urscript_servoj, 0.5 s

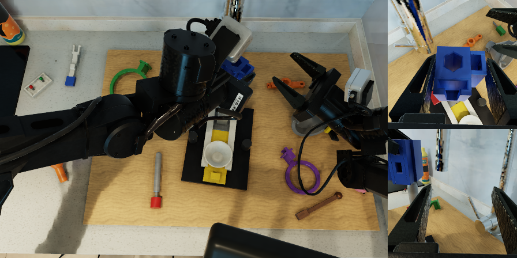R joints 21 131 -92 -78 50 8, 528 -22 221, 35 90 27, 93 -36 -2, 60. L joints -43 98 -87 -6 22 8, 477 67 266, 81 -36 -47, -41 -91 0, 46. Camera 194 62 706, 34 10 -93, 27 -96 0
servoj([0.3652, 2.2827, -1.6045, -1.3681, 0.8641, 0.1409]) # right
rq_move(90) # right
servoj([-0.7513, 1.7082, -1.5141, -0.0982, 0.3805, 0.1475]) # left
rq_move(129) # left

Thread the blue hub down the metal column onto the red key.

rq_move(89) # right
servoj([-0.7470, 1.7172, -1.5109, -0.0979, 0.3793, 0.1475]) # left
rq_move(166) # left
